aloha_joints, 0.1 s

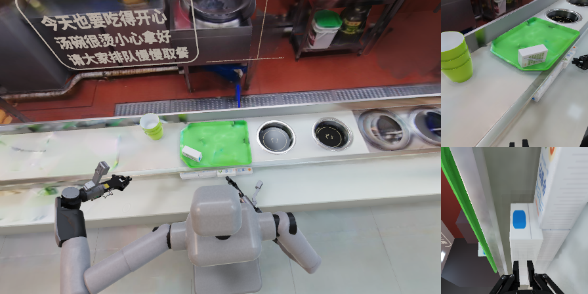R joints -34 30 -28 -111 99 -8 22, 327 -57 58, 86 51 1, 0 1 -100, 11. L joints -63 120 74 -102 -65 6 -68, 307 432 258, 49 -59 -64, -77 -64 0, 10. Camera -118 5 1322, 46 -3 -89, -10 -99 -2
[-1.106, 2.099, 1.288, -1.773, -1.138, 0.106, -1.183, 0.15, -0.593, 0.521, -0.484, -1.934, 1.734, -0.145, 0.392, 0.15]

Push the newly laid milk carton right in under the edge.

[-1.106, 2.099, 1.288, -1.773, -1.138, 0.106, -1.183, 0.15, -0.571, 0.507, -0.491, -1.922, 1.732, -0.142, 0.381, 0.14]
